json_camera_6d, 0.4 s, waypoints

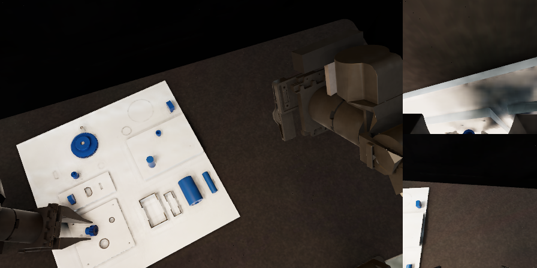R 167 -42 597, -30 -39 87, 91 -38 15, 73. L -239 199 698, 49 33 81, -2 -92 38, 30. Camera 756, 1 -37 -93
{"right": {"position": [0.167, -0.042, 0.597], "rotation": [-0.268, -0.843, -0.466, 0.914, -0.376, 0.154], "gripper": 0.073}, "left": {"position": [-0.239, 0.199, 0.698], "rotation": [-0.872, 0.204, 0.445, -0.020, -0.923, 0.384], "gripper": 0.030}}

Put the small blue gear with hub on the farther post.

{"right": {"position": [0.167, -0.042, 0.597], "rotation": [-0.268, -0.843, -0.465, 0.914, -0.376, 0.153], "gripper": 0.073}, "left": {"position": [-0.237, 0.201, 0.700], "rotation": [-0.871, 0.203, 0.447, -0.012, -0.919, 0.395], "gripper": 0.030}}
